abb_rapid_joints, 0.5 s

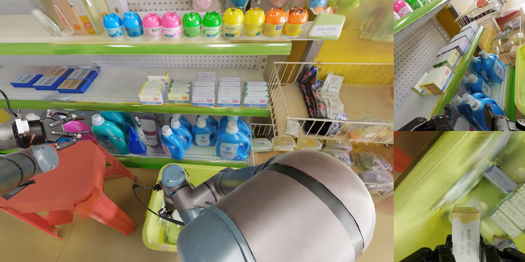R joints 128 -56 118 -152 -81 -183, 297 141 263, -11 11 -99, 67 -73 -16, 34. L joints 117 -89 129 -162 -151 -85, 459 442 640, 63 -66 -41, -74 -34 -58, 48. Camera 74 -20 1093, 64 10 -76, 10 -99 -5
T_ROB_R: MoveAbsJ [128.4,-55.6,117.6,-151.6,-81.1,-183.5], vmax, fine, tool0;
T_ROB_R: g_MoveTo 34.1;
T_ROB_L: MoveAbsJ [117.0,-89.0,128.5,-161.8,-151.3,-85.3], vmax, fine, tool0;
T_ROB_L: g_MoveTo 48.2;

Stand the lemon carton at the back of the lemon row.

T_ROB_R: MoveAbsJ [129.9,-69.6,111.6,-133.5,-83.1,-186.6], vmax, fine, tool0;
T_ROB_R: g_MoveTo 0.3;
T_ROB_L: g_MoveTo 48.0;
